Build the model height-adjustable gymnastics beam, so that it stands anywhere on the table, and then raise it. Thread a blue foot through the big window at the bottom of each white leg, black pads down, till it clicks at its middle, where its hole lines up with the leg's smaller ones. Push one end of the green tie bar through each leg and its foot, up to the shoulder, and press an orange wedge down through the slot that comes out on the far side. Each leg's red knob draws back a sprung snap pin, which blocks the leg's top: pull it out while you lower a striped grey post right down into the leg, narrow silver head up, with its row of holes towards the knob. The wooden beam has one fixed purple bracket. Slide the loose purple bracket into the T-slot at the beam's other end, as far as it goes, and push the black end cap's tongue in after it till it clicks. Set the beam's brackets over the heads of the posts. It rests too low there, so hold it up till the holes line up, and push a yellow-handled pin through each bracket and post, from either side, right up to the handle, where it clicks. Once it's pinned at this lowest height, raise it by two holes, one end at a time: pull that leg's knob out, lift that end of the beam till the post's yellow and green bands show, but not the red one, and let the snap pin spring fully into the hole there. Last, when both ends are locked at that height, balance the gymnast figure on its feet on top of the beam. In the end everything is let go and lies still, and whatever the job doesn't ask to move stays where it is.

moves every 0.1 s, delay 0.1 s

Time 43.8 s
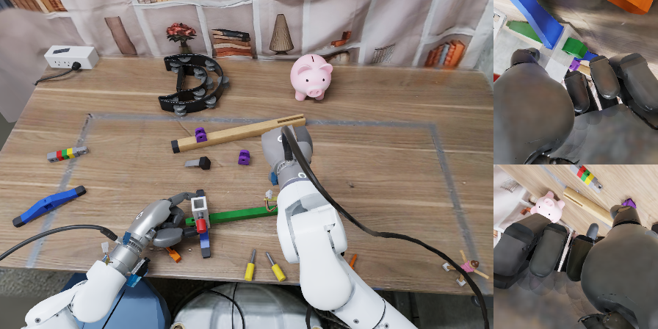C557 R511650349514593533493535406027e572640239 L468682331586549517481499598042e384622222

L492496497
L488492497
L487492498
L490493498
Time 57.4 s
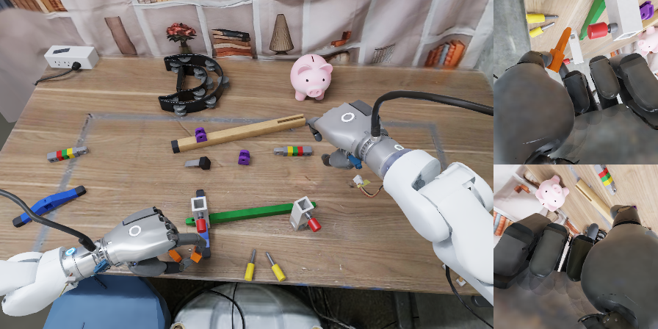C557 R534635347505594535523533408027e605618232 L469661301563578503551456573013e368587233

L479503510489487493490
L480504512489487492490
L482505513489486492490
L484505514489486493490
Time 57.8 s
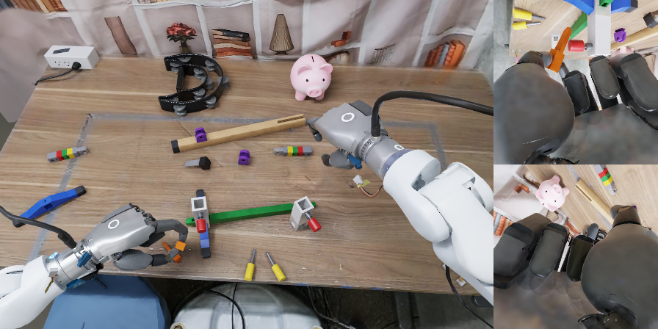C557 R534635347505594535523533408027e605618232 L461662307570571504531465589013e368587230

L486507514488487493490e503515480
L489509516488487493490e505525474
L489506520489485492490
L494506525489486492490
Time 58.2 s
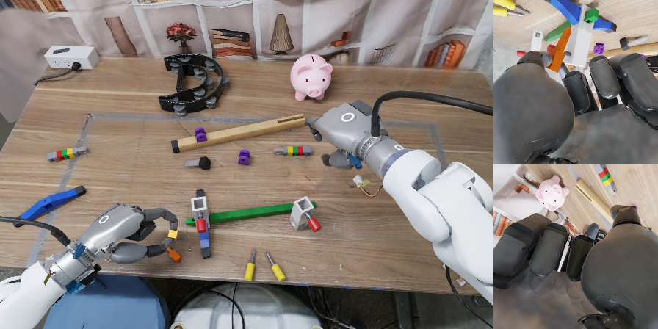C557 R534635347505594535523533408027e605618232 L456664314577564506509480598013e369593223

L500508524490487493490e511530483
L503505515494492495490e510526483
L505501513497495496490
L506503515497496497490
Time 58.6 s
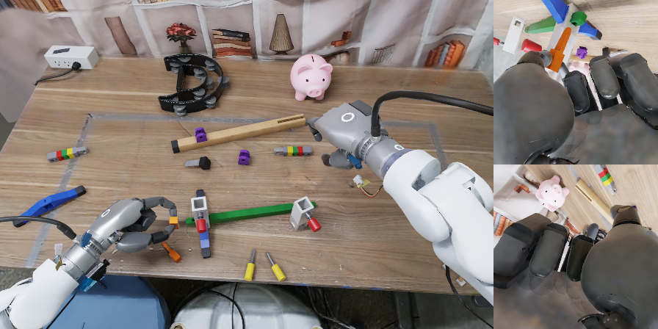C557 R534635347505594535523533408027e605618232 L456667322580559510493492599013e372602218

L507504513497496498490
L507504510497497498490
L506503508498497498490e507512498
L505503507498498498490e506511498
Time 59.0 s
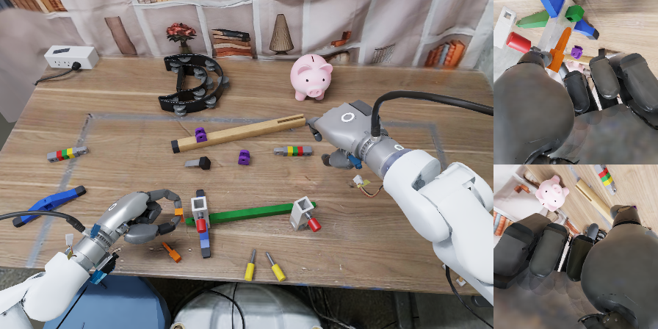C557 R534635347505594535523533408027e605618232 L459669327581557512487496599013e374607218

L504502506498498499490
L502502507499498499490
L504503505499498499490
L503503504
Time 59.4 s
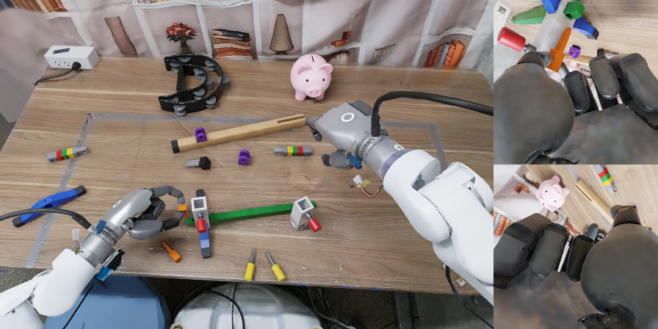C557 R534635347505594535523533408027e605618232 L460670329582556514485499599013e376610218

L502501501
L502500500
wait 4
L502503500499500499490
L504505501499501498490
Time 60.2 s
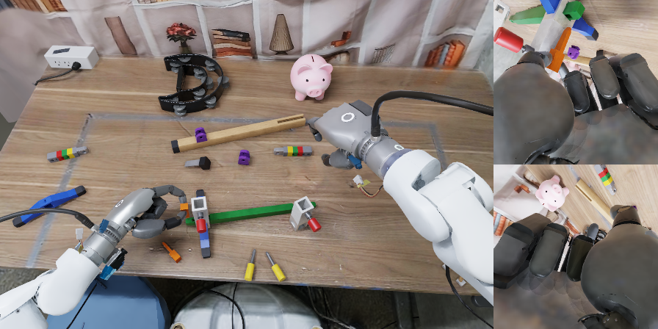C557 R534635347505594535523533408027e605618232 L461670330582556514484500599013e377612218

L503505501
L502505501
L504505500500500499490
L503504500
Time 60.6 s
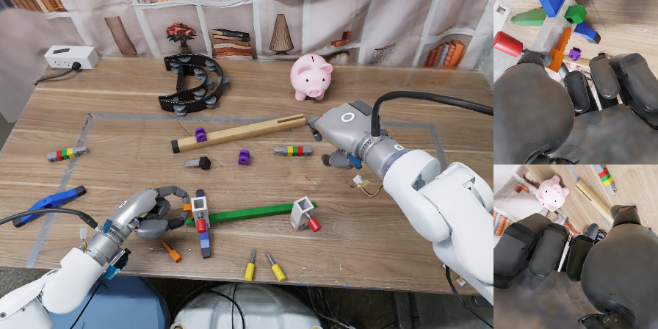C557 R534635347505594535523533408027e605618232 L462672330583554513485500599013e378614219

L501502500
hold
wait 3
L500501500501501500490
hold
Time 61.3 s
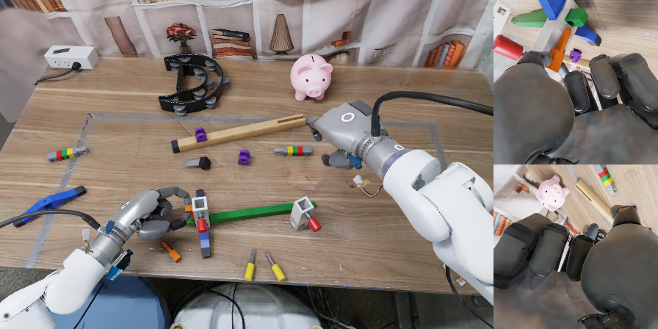C557 R534635347505594535523533408028e605618232 L463673330583554513485500599013e378615219

L499501500
L500503500
L500506500
L500506500
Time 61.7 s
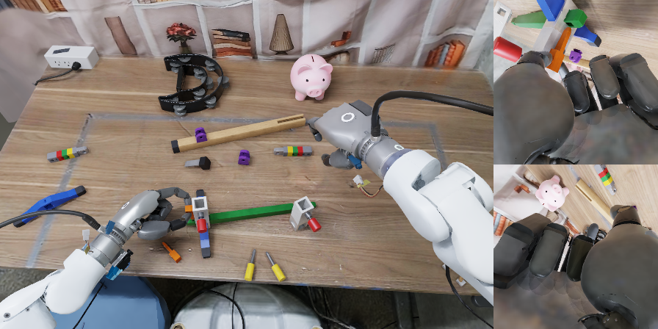C557 R534635347505594535523533408028e605618232 L463674330583554512485500599013e379615219

L500506500
L500507500
L500507500
L500508500
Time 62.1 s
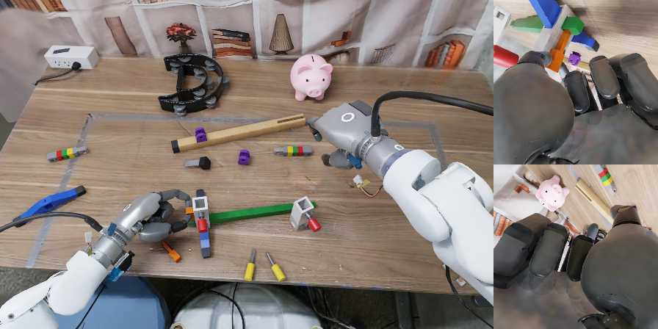C557 R534635347505594535523533408028e605618232 L463676330583554512485500599013e380617220

L500508500
L500507500
L500507500
L500509500
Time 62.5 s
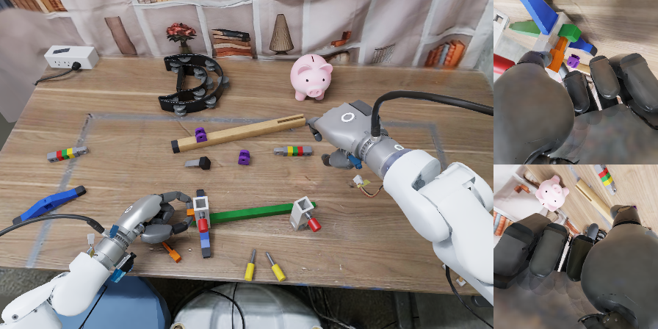C557 R534635347505594535523533408028e605618232 L463678330584554513485500599013e381619220

L499509500
L499509499
L499509499
L499510499
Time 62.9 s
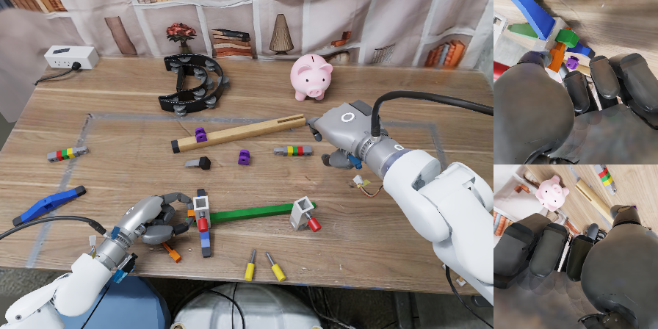C557 R534635347505594535523533408028e605618232 L463680331584553513485499599013e382620220

L499511498
L499512498
L500500500500500500490
L500500500
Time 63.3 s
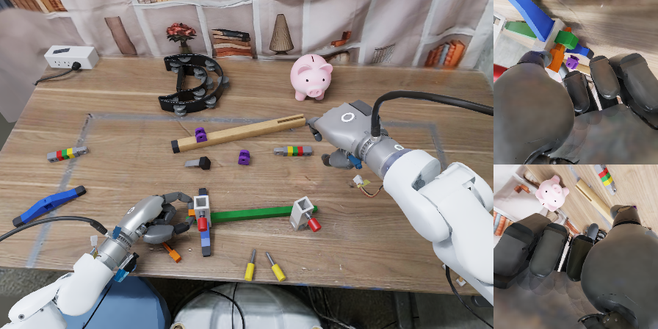C557 R534635347505594535523533408028e605618232 L464681331584552513485499599013e383621221

hold
hold
hold
L500501500500500500514
L500501500500500500514
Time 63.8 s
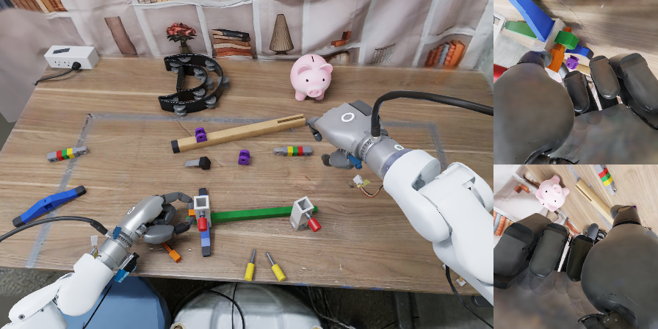C557 R534635347505594535523533408028e605618232 L464681331584552513485499599013e383621221

L500501499500500500509
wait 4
L499499500
L498497500
L491484499
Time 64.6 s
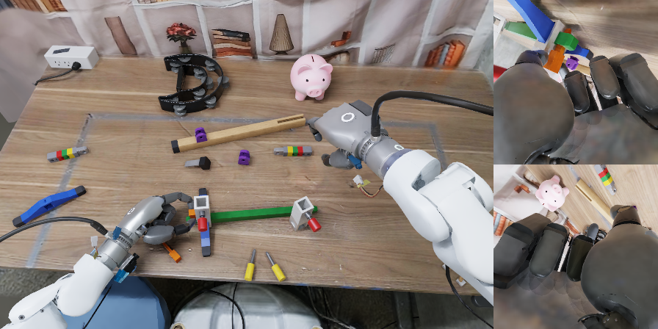C557 R534635347505594535523533408028e605618232 L464681331584552513485499599021e383620221

L485472498
L488477499
L494487498
L498495499
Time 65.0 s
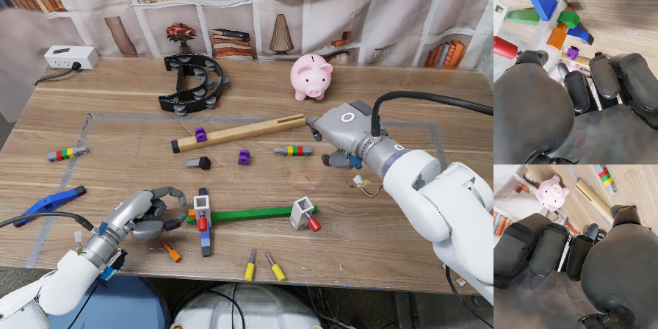C557 R534635347505594535523533408028e605618232 L459673330584552514485499599021e378615219

L499498500
hold
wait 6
R515500500 L504487499502503504507
R530500500 L508473498504505508507
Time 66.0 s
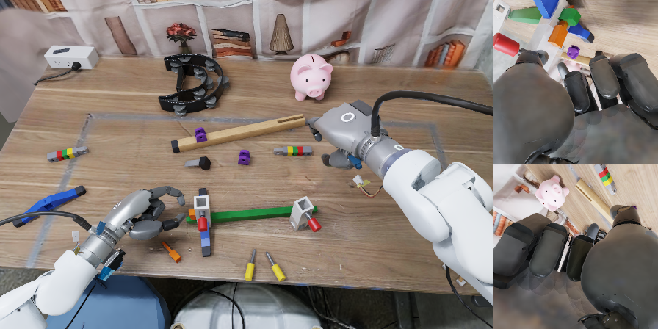C557 R534634346504594535524533409028e606618231 L459672330584553513486499599023e377613219

R541501502 L511463498505507509500
R528500502 L508476498503505505500
R528500502 L509483498503504506507
R532501501 L512484497504505509507
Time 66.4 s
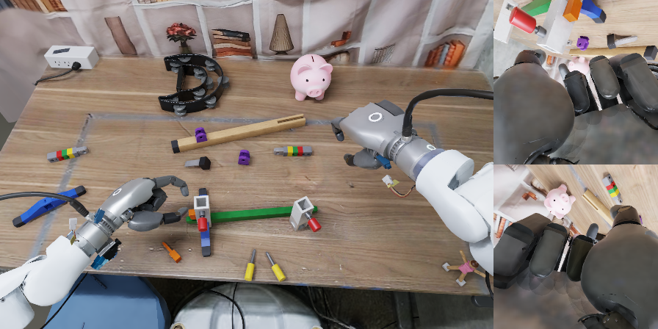C557 R545634346504594535524533409028e610613225 L462661329579561510493492599028e373605221

R541501502 L517476497506507509500e498494500
R528500501 L511485498504505505500e502504494
R528500501 L512486499504504506506
R532501500 L516485499505506510506
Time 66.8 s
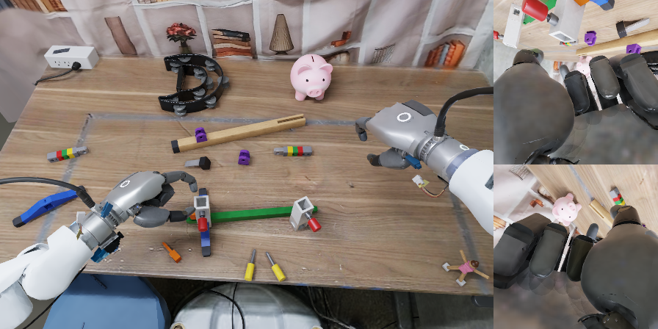C557 R557634346504594535524533409028e611611219 L467656328572569508502486599034e372602222

R534501502 L518482498505507509500
R519501501 L520483499506508511506e502506506
R506501500 L525483498507510514505e504510509
Re502496499 L529479499508510513506
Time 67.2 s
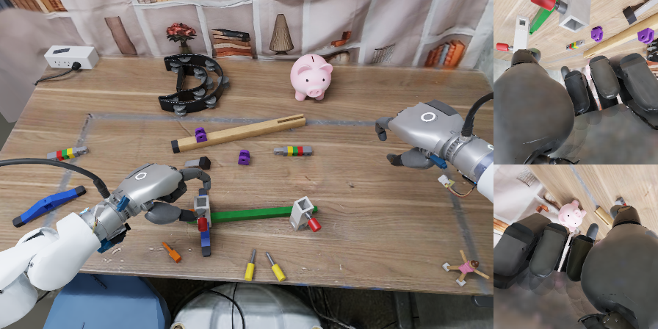C557 R566634346505594535523533409028e612610216 L474651326560580507516480597041e371601225

Re502496499 L529482499508510514505
R501501499 L530488497507511514500
L531488497508511514500e510519526
L532490498508511514500e514523527
